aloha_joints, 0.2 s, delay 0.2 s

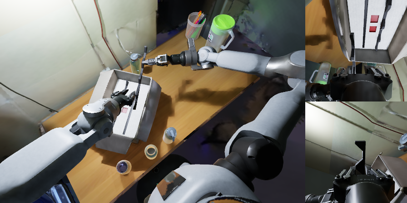R joints -138 -10 76 96 137 -22 -37, 537 -260 331, 61 79 -12, 25 -33 -91, 27. L joints -54 -59 95 -116 54 -13 17, 463 -118 310, 38 -63 -67, 82 57 -8, 33. Camera 147 11 963, 30 -25 -92, -63 -77 0
[-0.946, -1.037, 1.664, -2.032, 0.940, -0.224, 0.305, 0.32, -2.414, -0.179, 1.327, 1.677, 2.387, -0.387, -0.648, 0.27]

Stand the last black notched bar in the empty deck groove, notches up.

[-0.925, -1.014, 1.652, -2.016, 0.957, -0.245, 0.270, 0.33, -2.414, -0.160, 1.317, 1.787, 2.479, -0.339, -0.506, 0.00]
